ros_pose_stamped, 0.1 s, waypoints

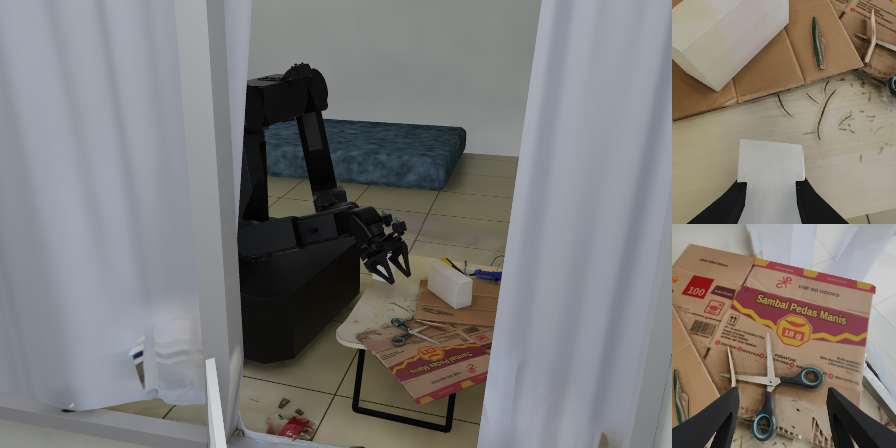R 636 -295 160, 69 -27 -67, -37 -93 0, 57. L 520 -94 100, 69 -3 -72, -4 -100 0, 22. Base. Camera 1122 -1673 827, -40 85 -34, 90 43 0
right_pose: {position: {x: 0.6361, y: -0.2947, z: 0.1596}, orientation: {x: 0.898, y: -0.171, z: 0.398, w: 0.076}}
right_gripper: {position: 0.0567}
left_pose: {position: {x: 0.5200, y: -0.0945, z: 0.0996}, orientation: {x: 0.927, y: -0.016, z: 0.374, w: 0.009}}
left_gripper: {position: 0.0222}
base: {forward: 0.0000, left: 0.0000, turn_left: 0.000}

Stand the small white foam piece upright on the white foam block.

right_pose: {position: {x: 0.6365, y: -0.2951, z: 0.1589}, orientation: {x: 0.896, y: -0.173, z: 0.402, w: 0.074}}
right_gripper: {position: 0.0581}
left_pose: {position: {x: 0.5189, y: -0.0945, z: 0.1000}, orientation: {x: 0.930, y: -0.024, z: 0.366, w: 0.011}}
left_gripper: {position: 0.0168}
base: {forward: 0.0000, left: 0.0000, turn_left: 0.001}
